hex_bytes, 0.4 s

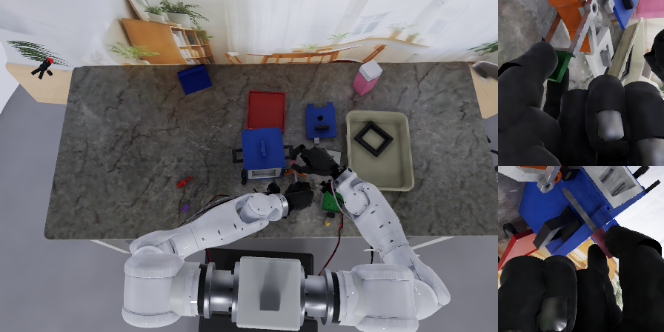R 137 1140 424, -98 20 -7, 7 1 -100, 9, tips -2 -134 206, 2 -143 192, -25 -123 111, 3 -113 108, 6 -116 93. L 159 1237 361, -6 87 49, 100 2 8, 3, tips 27 148 189, 31 153 177, -4 137 98, 19 125 96, 23 129 78. Camera 1277, 0 94 34, 100 0 0

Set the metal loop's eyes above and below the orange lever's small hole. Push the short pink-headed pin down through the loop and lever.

81780E80280580380DFFF8008008008008008008008008008008008008008008007F47BB807800800800FFF800800800800800800800800800800800800800800800
